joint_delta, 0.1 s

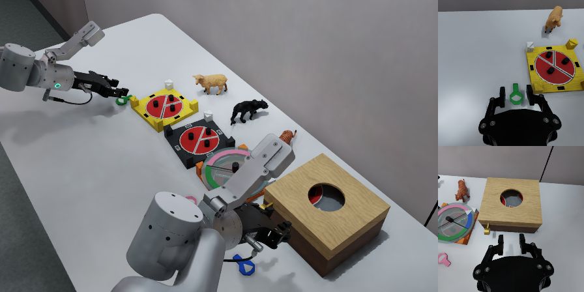R joints 28 58 -40 -117 87 35 -44, 513 -236 140, 78 11 -61, 14 -99 1, 29. L joints 0 52 20 -106 -67 24 34, 505 338 48, 82 7 -57, 8 -100 -1, 39. Camera 203 -529 717, 41 58 -70, 82 -57 0

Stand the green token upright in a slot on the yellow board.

R500500500500500500500501 L502500500501500499498501
